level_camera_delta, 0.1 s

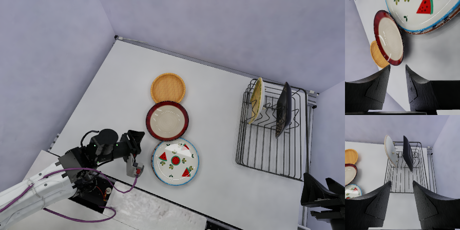R 350 416 -14, 22 25 94, 97 0 -22, 48. L -136 653 139, 73 62 28, -44 74 -50, 34. Camera 748, -1 94 34, 100 1 0

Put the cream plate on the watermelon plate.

R500500500500500500500 L506514497500513501501
